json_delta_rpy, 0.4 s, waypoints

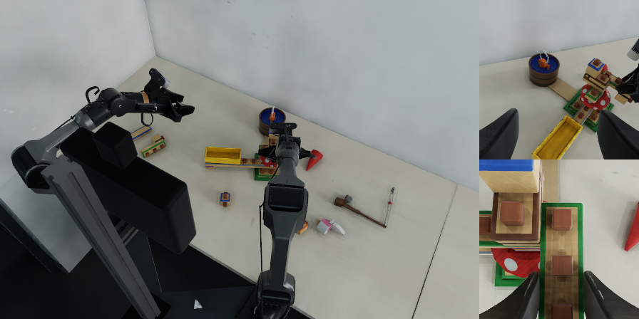R 415 -95 135, 44 24 -87, 48 -88 0, 31. L 280 181 348, 78 -37 -50, -39 -92 7, 57. Camera -346 -411 1176, 51 33 -79, 53 -85 -1

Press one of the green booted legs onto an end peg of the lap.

{"right": {"position": {"x": -7.5, "y": -3.5, "z": -21.0}, "rotation": {"roll": -1.0, "pitch": 2.2, "yaw": -0.1}, "grip": 0.00}, "left": {"grip": 0.59}}
